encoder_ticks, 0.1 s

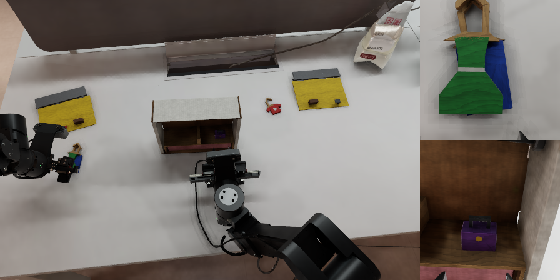R joints 36 137 70 61 36 4, 520 -48 55, 99 0 -12, 0 -100 0, 36. L joints 12 130 110 -51 7 24, 507 372 42, 30 -9 -95, -24 -97 1, 58. Camera 155 7 756, 50 -3 -87, -8 -100 0
2454,3603,2841,2741,2455,2090,36,2187,3522,3294,1463,2133,2316,58

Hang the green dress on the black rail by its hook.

2458,3597,2835,2745,2465,2095,35,2184,3538,3295,1478,2133,2316,57
